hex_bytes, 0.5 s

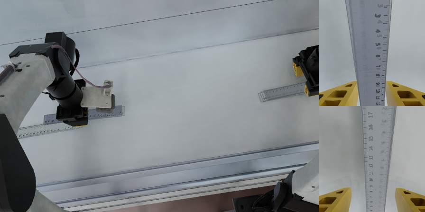R 337 676 344, -1 100 -2, 21 -2 -98, 46. L -252 652 259, 0 100 -6, 9 -6 -99, 27. Camera 717, -7 92 39, 100 8 0

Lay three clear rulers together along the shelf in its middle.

800800800800800800836ADD7E580A8007FB809C32
